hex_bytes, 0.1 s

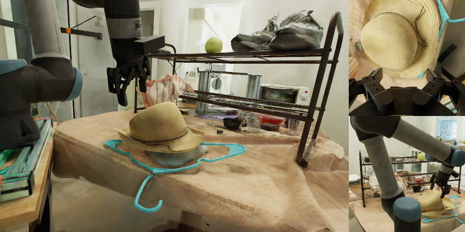R -107 69 503, 7 94 34, -40 34 -85, 85. Camera 232, 2 23 97, 100 -8 0

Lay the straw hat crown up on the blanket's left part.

8298AC81C86085382D003
